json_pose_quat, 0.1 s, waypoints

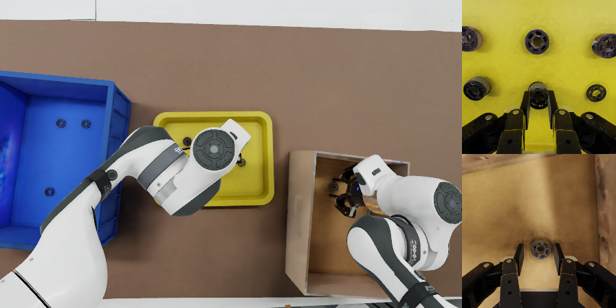R 425 -330 28, 4 19 -98, 96 -27 -2, 43. L 500 12 39, -1 1 -100, 6 -100 -1, 23. Camera 457 2 862, 8 -4 -100, 0 -100 4
{"right": {"position": [0.425, -0.330, 0.028], "rotation": [0.065, -0.793, -0.601, -0.072], "gripper": 0.043}, "left": {"position": [0.500, 0.012, 0.039], "rotation": [0.004, -1.000, -0.028, 0.004], "gripper": 0.023}}

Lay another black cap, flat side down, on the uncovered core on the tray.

{"right": {"position": [0.424, -0.329, 0.026], "rotation": [0.060, -0.790, -0.606, -0.073]}, "left": {"position": [0.498, 0.012, 0.037], "rotation": [0.000, -1.000, -0.027, 0.000], "gripper": 0.000}}
